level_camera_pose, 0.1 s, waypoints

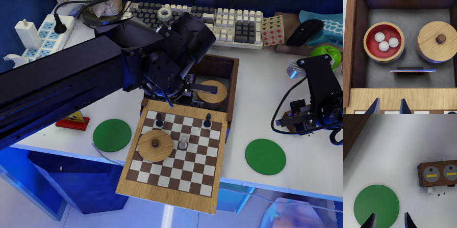R 253 470 328, -14 85 51, 97 0 26, 25. L 5 449 378, 12 84 53, 98 0 -22, 18. Camera 605, 0 82 58, 100 0 0
R563617332486585551597500526025 L501612344512584553598500478018

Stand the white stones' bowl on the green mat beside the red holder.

R563618332487585551596499527027 L505615353512583554598499479018
